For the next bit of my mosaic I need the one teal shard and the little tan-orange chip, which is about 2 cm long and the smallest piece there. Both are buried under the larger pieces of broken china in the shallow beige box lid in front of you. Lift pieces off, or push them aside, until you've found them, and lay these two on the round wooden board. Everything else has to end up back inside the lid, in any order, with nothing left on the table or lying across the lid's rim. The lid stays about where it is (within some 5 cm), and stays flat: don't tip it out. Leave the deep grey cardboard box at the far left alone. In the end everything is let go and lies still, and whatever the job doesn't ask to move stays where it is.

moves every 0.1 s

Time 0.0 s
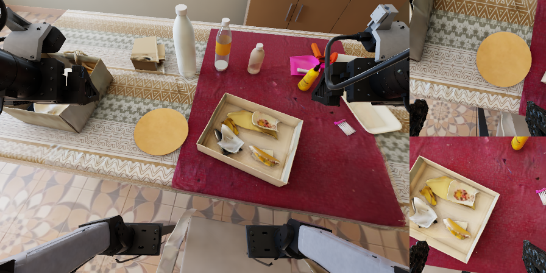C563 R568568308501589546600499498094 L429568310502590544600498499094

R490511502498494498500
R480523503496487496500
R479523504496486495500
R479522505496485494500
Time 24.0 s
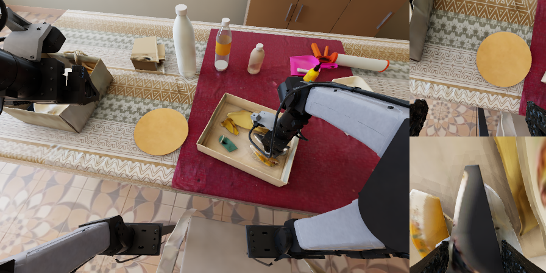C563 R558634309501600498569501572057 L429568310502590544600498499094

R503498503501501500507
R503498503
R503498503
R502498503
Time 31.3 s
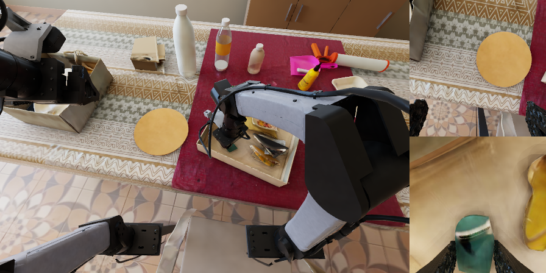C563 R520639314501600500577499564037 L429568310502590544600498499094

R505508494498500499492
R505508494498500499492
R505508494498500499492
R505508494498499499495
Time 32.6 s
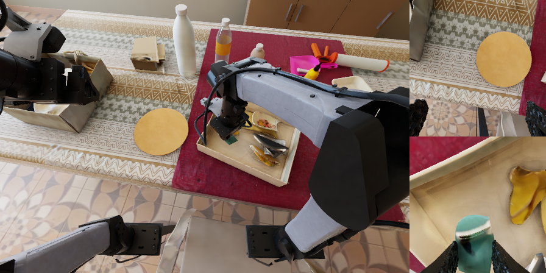C563 R516624315500600500576500565035 L429568310502590544600498499094

R465478499501500501500
R463493501501501502500
R471500503
R469501505501502502500
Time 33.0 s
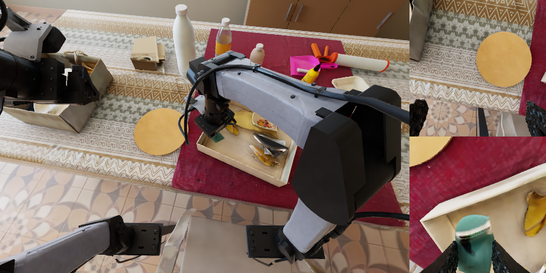C563 R506622315500600501575500566035 L429568310502590544600498499094

R463498509502501502500
R457498510503500503500
R454499508502500503500
R456501505
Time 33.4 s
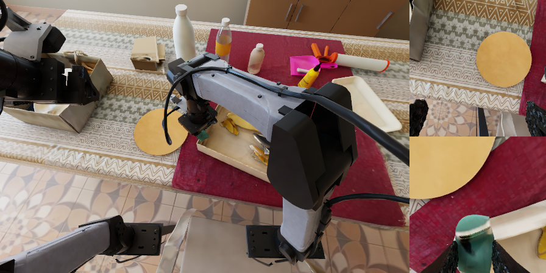C563 R492624318498600503573499568035 L429568310502590544600498499094

R460500505501501501500
R461500504501501501500
R461501503501500501500
R462501504
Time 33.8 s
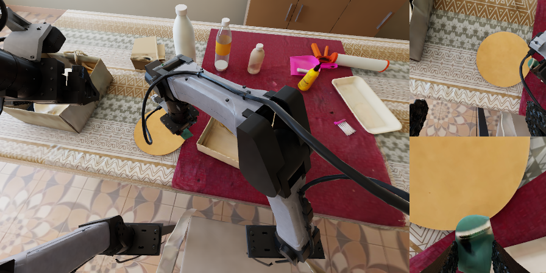C563 R478626321495600505572500569035 L429568310502590544600498499094

R461503504501500501500
R461504504
R464505503501500500500
R477513501498501497500
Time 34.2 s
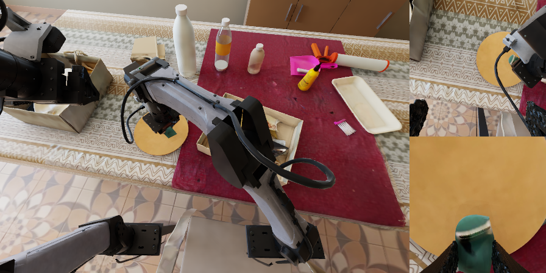C563 R464629323492599507571500570035 L429568310502590544600498499094

R492519497495501494500
R503521497494501492500
R506518496494501492500
R504512499497501496500
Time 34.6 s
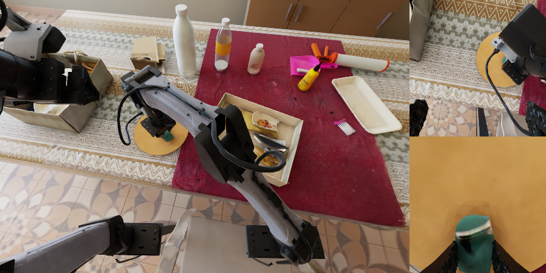C563 R462637323498600502571500570035 L429568310502590544600498499094

R502507501500501499500
R500504503
R498504504503501502500
R497504506503501502500
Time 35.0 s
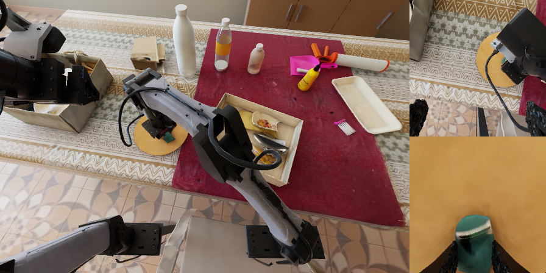C563 R463639323498600501571500570035 L429568310502590544600498499094

R500506504
R501507502501501499500
R501507502
R501507502
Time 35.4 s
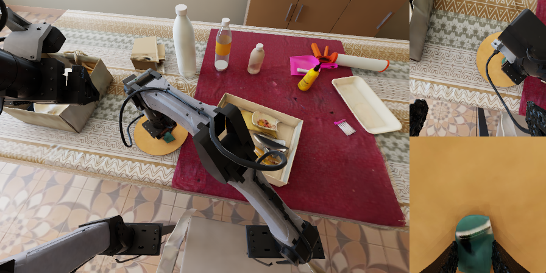C563 R463639323498600502571500570035 L429568310502590544600498499094

R501507502500501499516
R501507503500501499516
R501508503501501499510
R502508503
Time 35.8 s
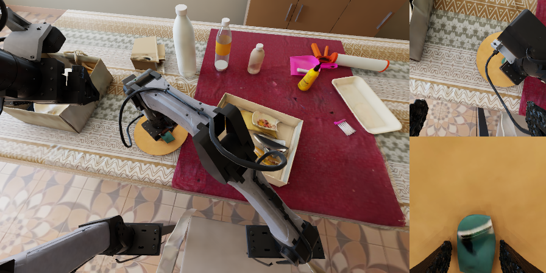C563 R462639323497600502571500570050 L429568310502590544600498499094

R502508503
R503508503
R503508503
R503508503
R503508503
R503508503
R503508503
R503508503
R503508503
R503508503
R503508503
R503483502503501502500
R503459501506500505500
R508440503509499508533
R511420508512498512533
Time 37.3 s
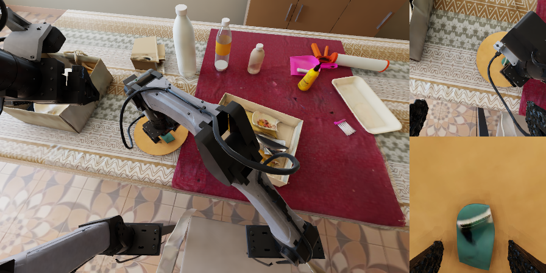C563 R464636321497600503571500570074 L429568310502590544600498499094

R506425511512498513516
R517439515511495510500
R530462514508492505500
R542479510505490501500
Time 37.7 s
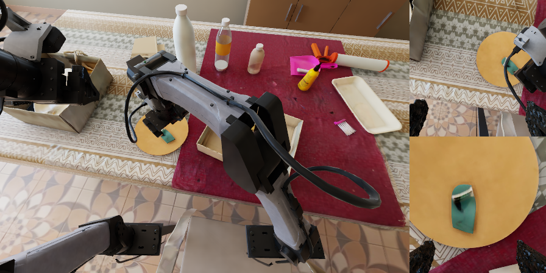C563 R471624322492599508570500572082 L429568310502590544600498499094

R544480511505489501500
R541474513507489503500
R538470514508488504500
R524469511508490505500
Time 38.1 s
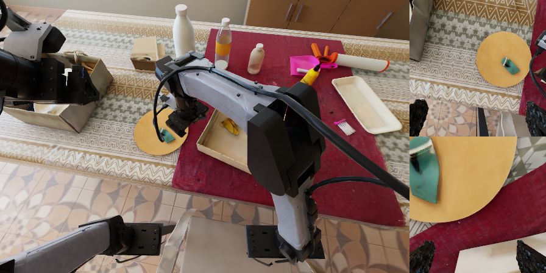C563 R487625324496600506565498576082 L429568310502590544600498499094

R525472511507490504500
R529476509506489503500
R538478508505489502500
R530476508506491503500
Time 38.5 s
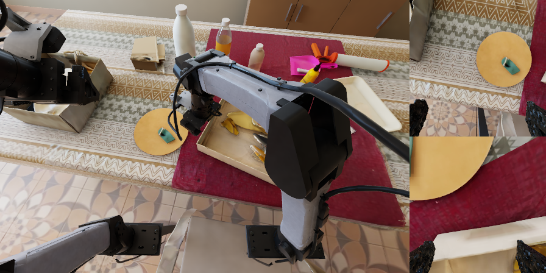C563 R498625325497600506560497580082 L429568310502590544600498499094

R529475509507491503500
R530476509507489503500
R537477508506489502500
R530477509506491502500
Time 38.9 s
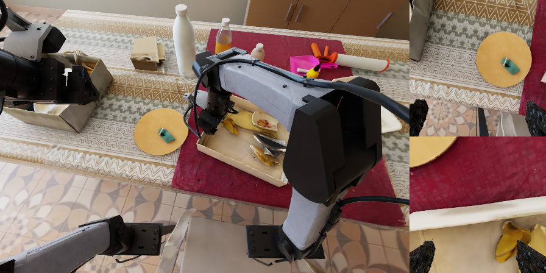C563 R509625326497600506555496583082 L429568310502590544600498499094

R530478509506491502500
R531479507506489502500
R538480506506488501500
R531478507506491501500
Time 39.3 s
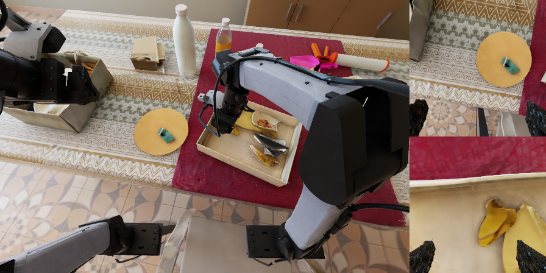C563 R521625327499600506550496586082 L429568310502590544600498499094

R531478508506490501500
R532479508506489501500
R539481506506488500500
R531480506506491500500
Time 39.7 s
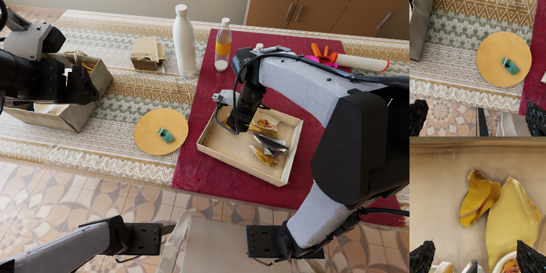C563 R532625328499600505545495589082 L429568310502590544600498499094

R531480506506490500500
R532480507506489500500
R538481506506489499500
R533481506506491499500
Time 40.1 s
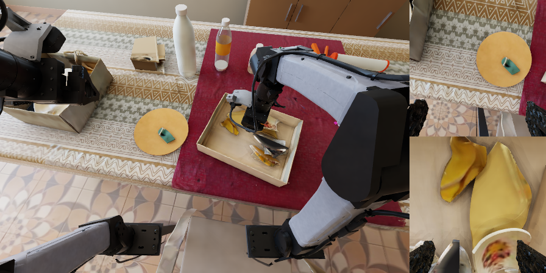C563 R543625329500600505540495591082 L429568310502590544600498499094

R527481506506491499500
R522482506505490499500
R521483506505491499500
R522483506505493499500
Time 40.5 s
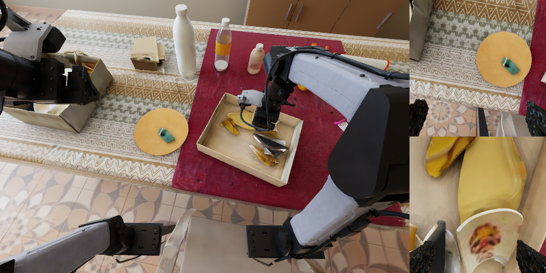C563 R550625330501600506535494594082 L429568310502590544600498499094

R519483505505494499500
R515484505505494500500
R512484505505494500500
R511484505504495500500
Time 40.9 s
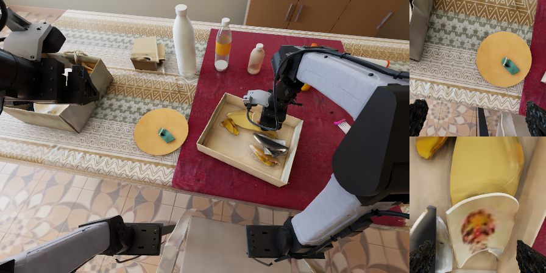C563 R555625331501600506532494595082 L429568310502590544600498499094

R511485505504496500500
R508485505504496500500
R505484503504498500500
R502483502504499501500
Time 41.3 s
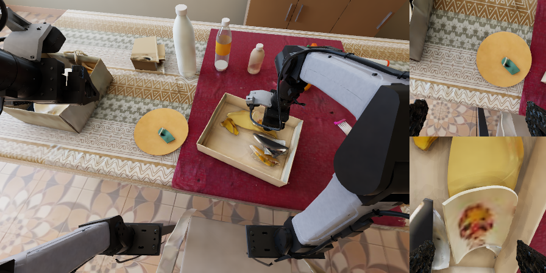C563 R556625331502600506530494595082 L429568310502590544600498499094

R501483502504500501500
R501483502504500501500
R501483502504500501500
R501483502504500500500
R501483502504500500500
R501483502504500500500
R501483502504500501500
R501483502504499501500
R501485501503499501500
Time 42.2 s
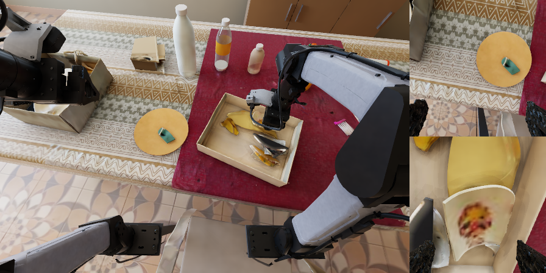C563 R557624331502600507530492595082 L429568310502590544600498499094

R501488501
R502489501
R501489501
R501489501
R501489501
R501489501
R501489501
R501489501
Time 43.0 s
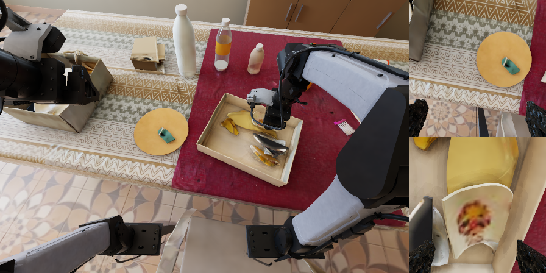C563 R557623331502600508531492595082 L429568310502590544600498499094

R500491501
R499495499
R499499499
R499501499
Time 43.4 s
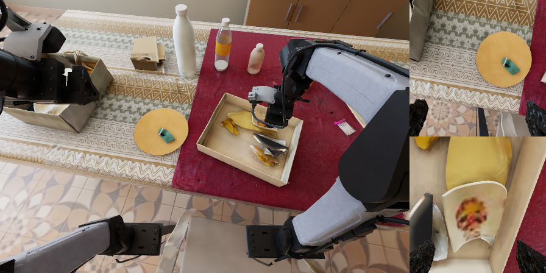C563 R557621331502600510530490595082 L429568310502590544600498499094

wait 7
R499501499
R497502499508499500495
R495502499516498500495
R493505493523497500490
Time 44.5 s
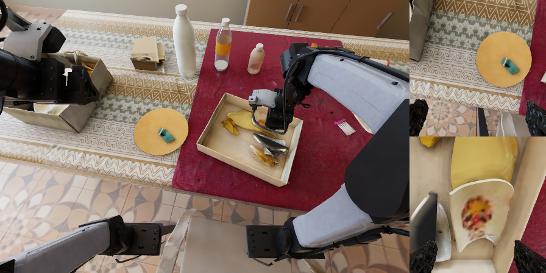C563 R557622328502599515530486594076 L429568310502590544600498499094

R492504494527496500490
R492506500528496500490
R490508505528496500490
R492516511520497501490
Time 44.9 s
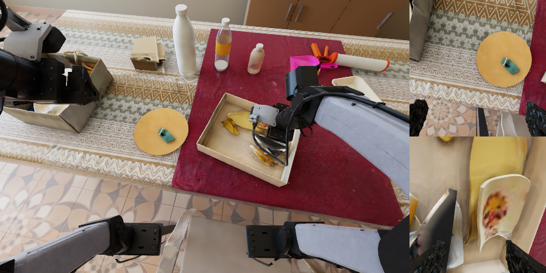C563 R557624321502594534528467590060 L429568310502590544600498499094

R494520514512498501490
R496521517506499501490
R496521513503500501490
R496525508501500501490
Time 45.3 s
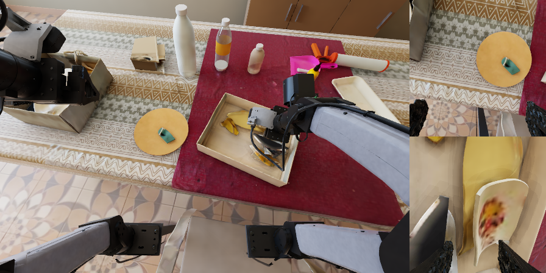C563 R557628324502592539527462588045 L429568310502590544600498499094

R496524506500499500490
R496523507501499501490
R497522507501499501490
R497519506501499501490
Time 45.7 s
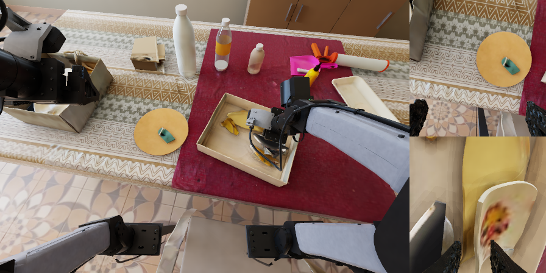C563 R557631325502592539527462589030 L429568310502590544600498499094

R495512503501499501494
R494506501
R495506500
R496506500
R496506500501500501495
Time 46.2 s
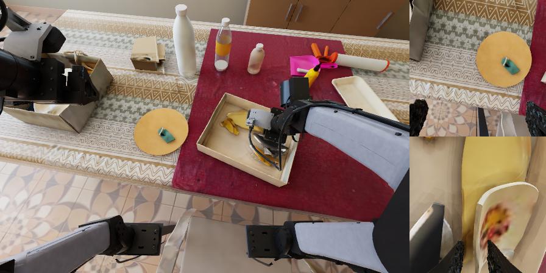C563 R557631326502592539527462589025 L429568310502590544600498499094

R495507500501500501495
R495507500501500501490
R496506500501500501490
R496506500501500501491
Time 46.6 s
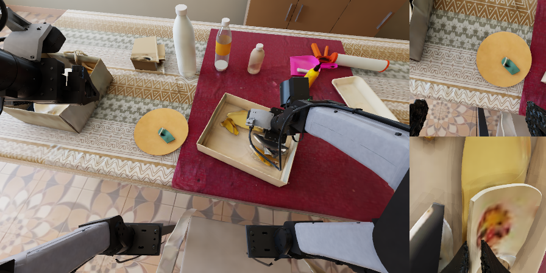C563 R557631326502592539527462588014 L429568310502590544600498499094

R496507500501500501493
R496507500500500501495
R496509497499500501495
R496511496498500501495
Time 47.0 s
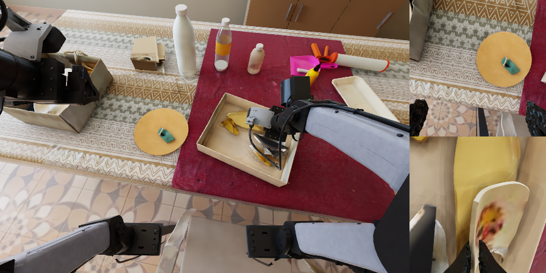C563 R557630327502591542527459587010 L429568310502590544600498499094

R496511495498500501495
R496511495497500501495
R496511494497500501505
R496511494
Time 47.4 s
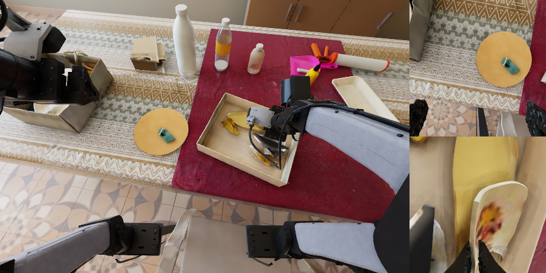C563 R557630328502591542527459587009 L429568310502590544600498499094

R496511494
R496511494
R496499492497500501500
R496487490497500501500
R491473487497501500500
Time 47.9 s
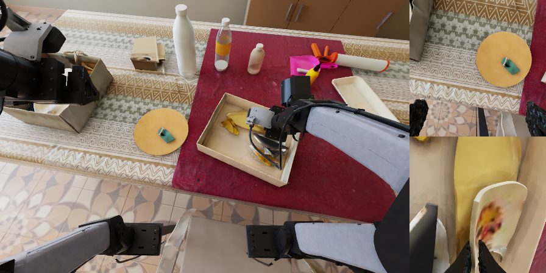C563 R556630326502592540527461588009 L429568310502590544600498499094

R486461485
R474467488501504498500
R467478490504507495500
R469491492504509493500
